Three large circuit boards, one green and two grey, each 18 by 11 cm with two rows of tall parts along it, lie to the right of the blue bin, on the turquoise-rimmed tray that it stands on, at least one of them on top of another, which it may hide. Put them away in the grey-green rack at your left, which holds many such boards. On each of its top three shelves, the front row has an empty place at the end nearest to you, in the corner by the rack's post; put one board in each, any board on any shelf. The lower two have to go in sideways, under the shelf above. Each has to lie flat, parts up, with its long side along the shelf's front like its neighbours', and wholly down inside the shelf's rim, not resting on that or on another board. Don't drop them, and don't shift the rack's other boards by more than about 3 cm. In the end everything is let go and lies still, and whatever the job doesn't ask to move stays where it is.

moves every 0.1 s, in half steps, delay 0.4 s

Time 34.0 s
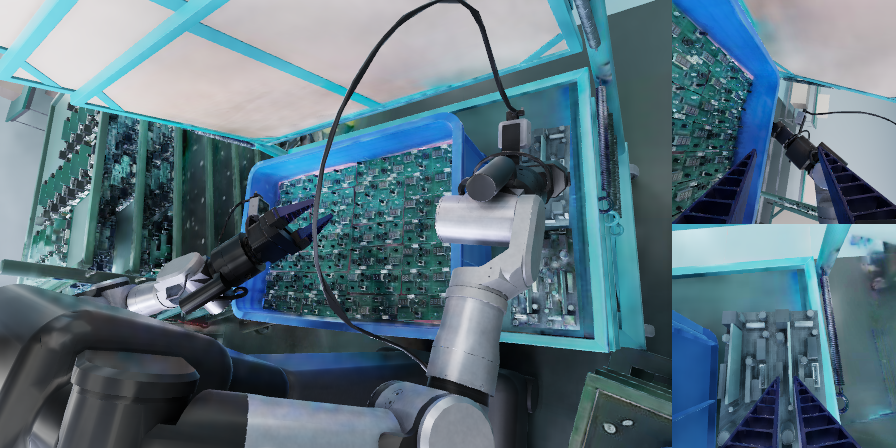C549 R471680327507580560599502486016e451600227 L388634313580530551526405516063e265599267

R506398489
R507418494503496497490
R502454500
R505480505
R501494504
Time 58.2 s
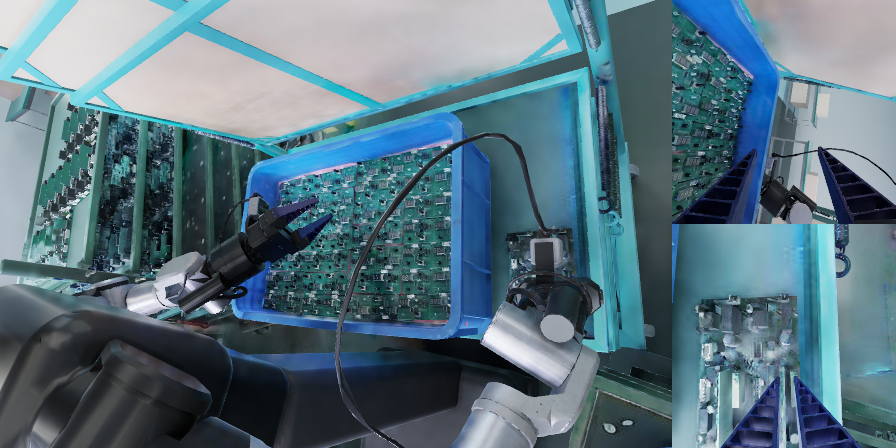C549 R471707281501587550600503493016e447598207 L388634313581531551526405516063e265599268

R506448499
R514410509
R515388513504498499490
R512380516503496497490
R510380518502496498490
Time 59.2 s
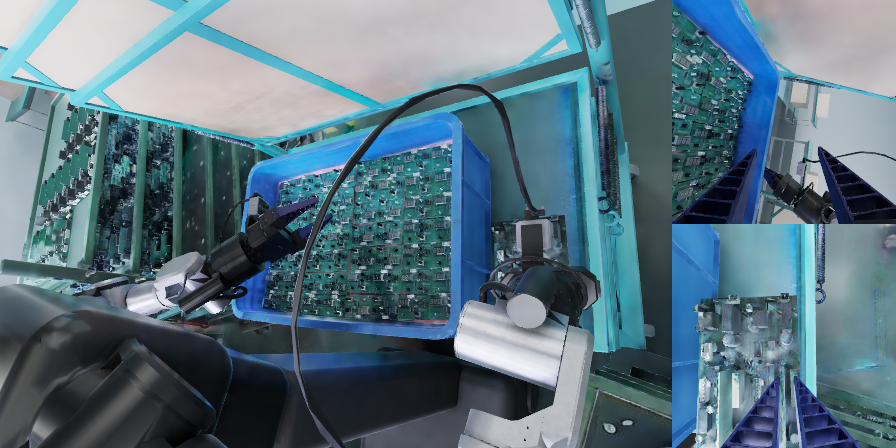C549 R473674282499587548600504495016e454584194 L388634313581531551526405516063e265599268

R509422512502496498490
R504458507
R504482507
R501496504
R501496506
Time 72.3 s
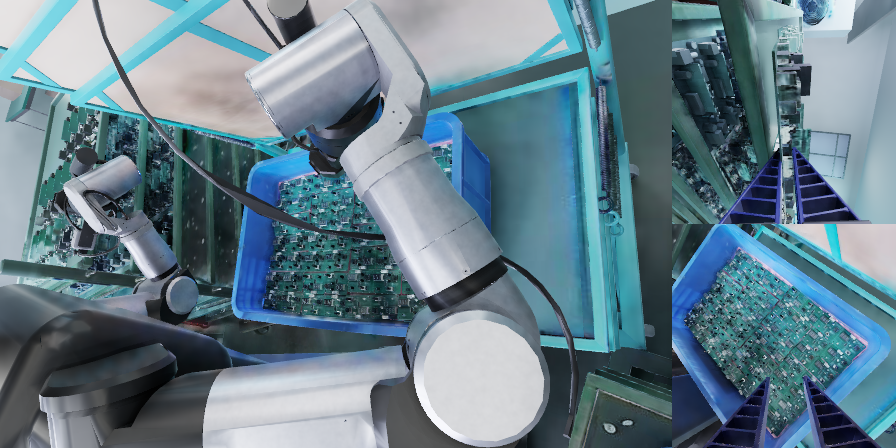C549 R418618320448582523573530561036e471576248 L230583326402520499480402496013e297609274

L490508500
L490508500
L492504500
L496500501
hold
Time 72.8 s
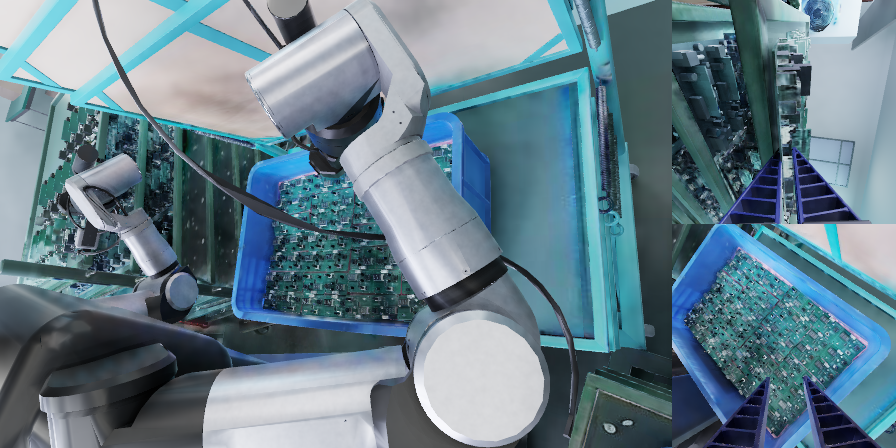C549 R418618320448582523573530561036e471576248 L228586326403522497478403495013e297609274

hold
L496498499
L496498499
hold
hold
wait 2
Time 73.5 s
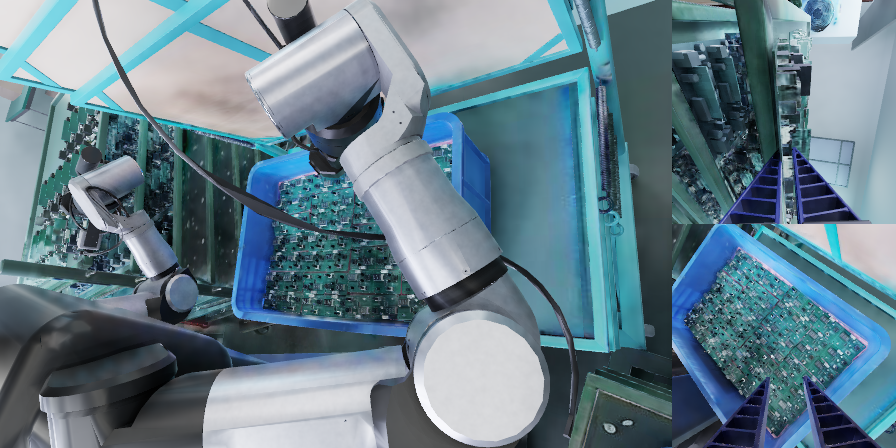C549 R418618320448582523573530561036e471576248 L227587326402522497478402496013e297609273

hold
hold
L500500500502500500540
L500500500502500500540
L502502500500500498540
L502504500500500498523
L500504500500500498509
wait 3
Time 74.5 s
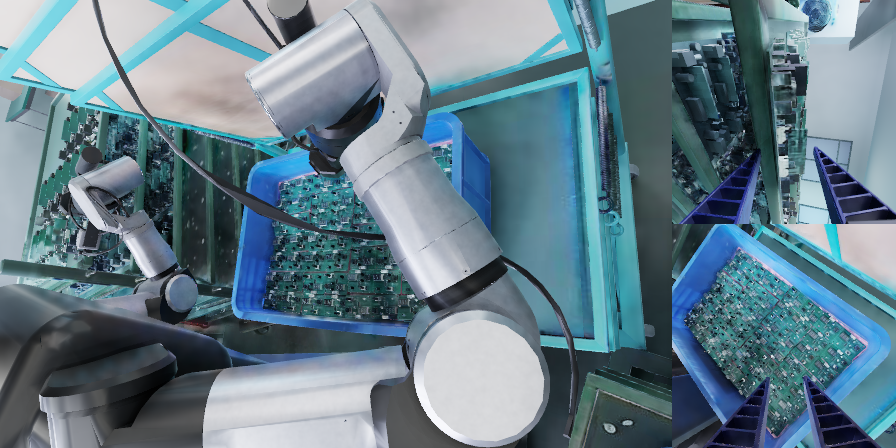C549 R418618320448582523573530561036e471576248 L227586326402521497479402495061e297609273

hold
L498518502
L497534505500498502500
L488538501
L479530498
L468520495
L462512494
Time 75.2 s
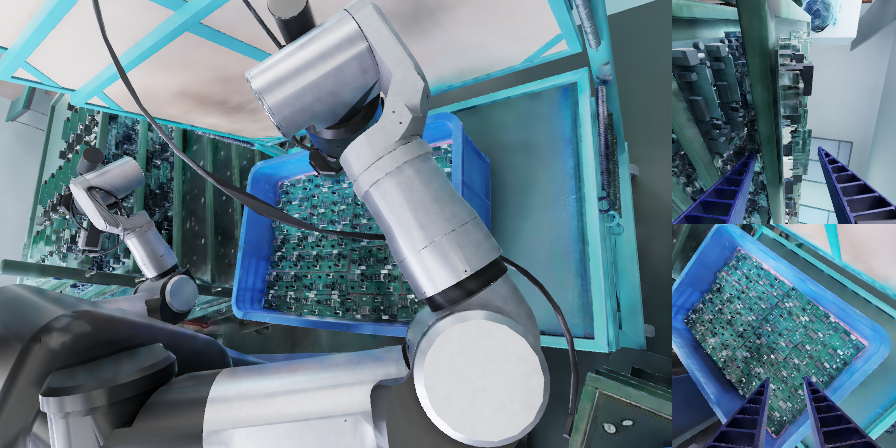C549 R418618320448582523573530561036e471576248 L226589326402521496479402494063e296609272

L461508492
L463508492
L468506493e469498488
L472504494e469496490
L476502495
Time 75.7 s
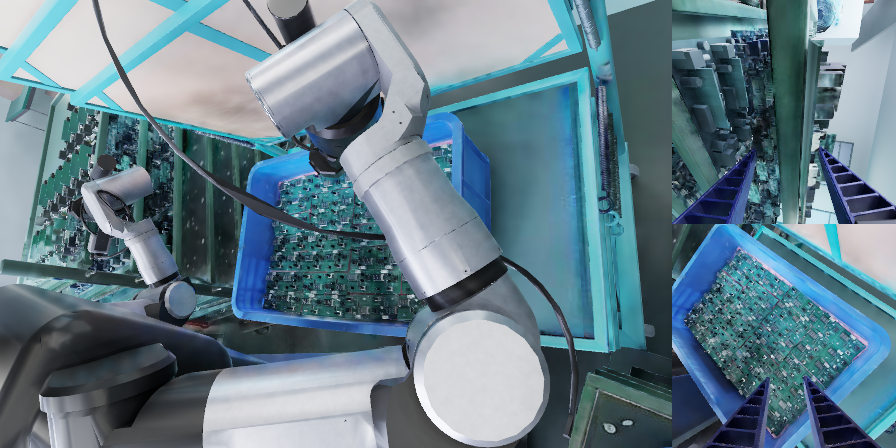C549 R418618320448582523573530561036e471576248 L219594325402521496479402495063e293610269

L478504494
L510496500
L544492507
L565488515
L568482514500504500500
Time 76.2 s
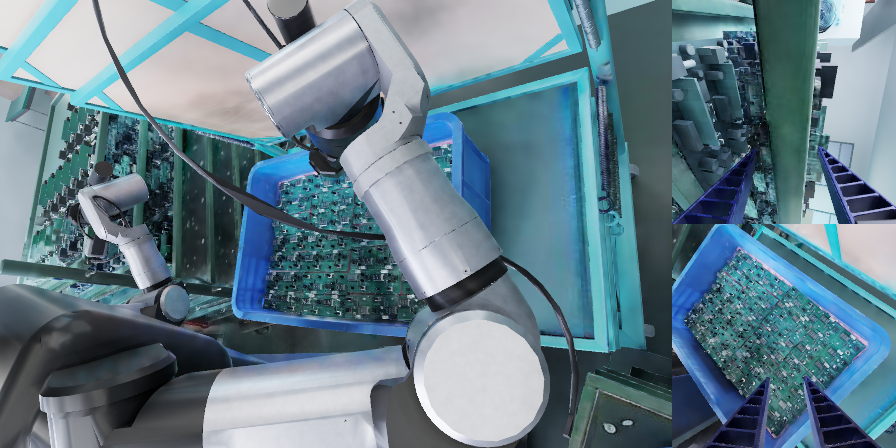C549 R418618320448582523573530561036e471576248 L212595324402521496479402495063e289610268

L566482512
L567462506500514500500
L570442501500522498500
L554440494504520499500
L540448495504518499500
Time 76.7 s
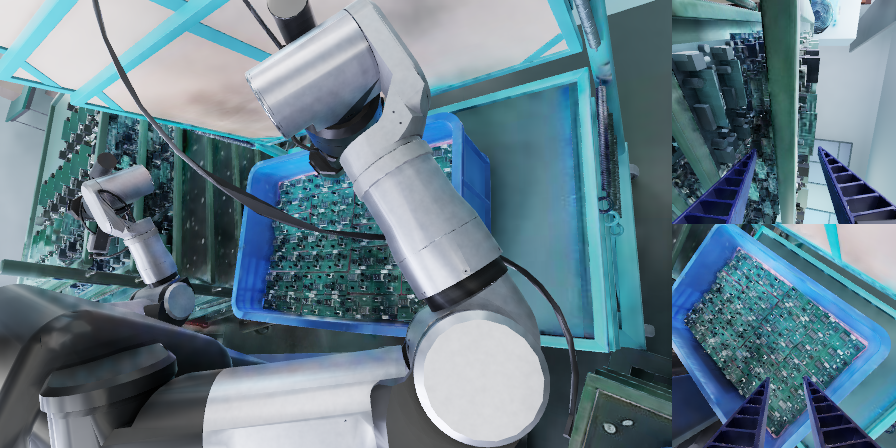C549 R418618320448582523573530561036e471576248 L227591326402520496480402495063e294610270

L520472496502510500500
L508492500
L502500500
hold
hold
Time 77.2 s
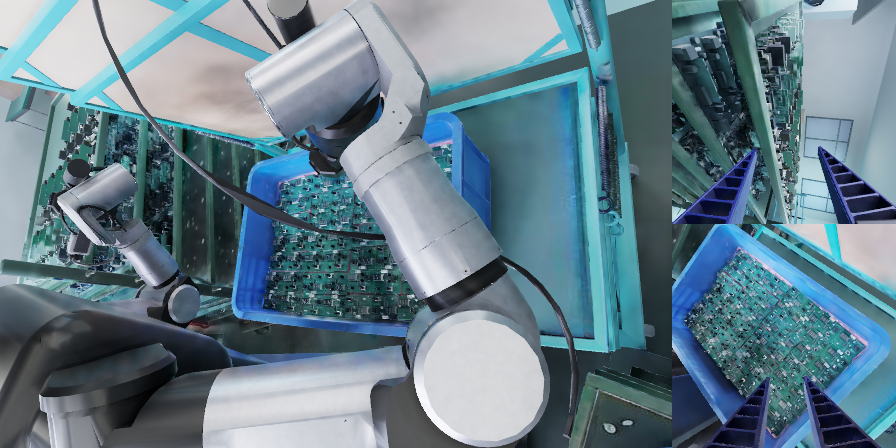C549 R418618320448582523573530561036e471576248 L238579325403521512479402498063e298610270

hold
hold
hold
hold
hold
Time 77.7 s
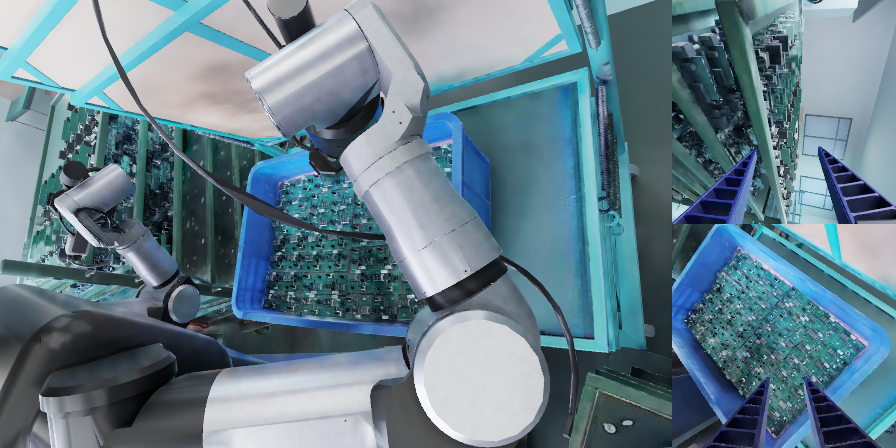C549 R418618320448582523573530561036e471576248 L239579325403521512479402498063e298610270

hold
hold
hold
hold
hold
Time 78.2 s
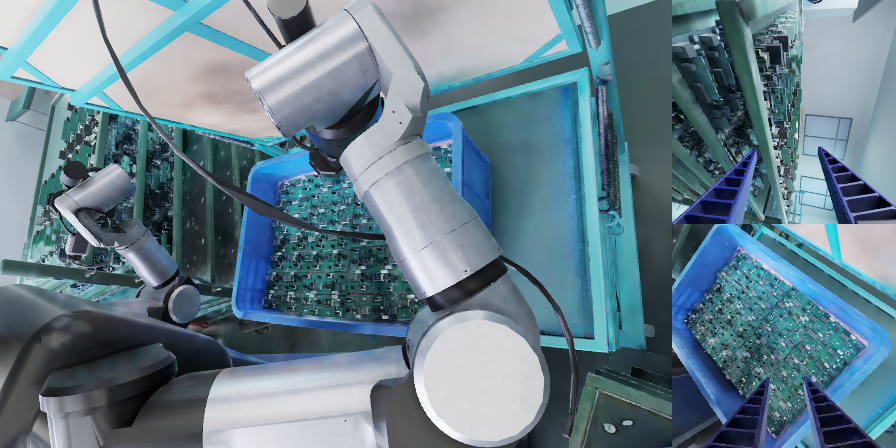C549 R418618320448582523573530561036e471576248 L239579325403521512479402498063e298610270

done
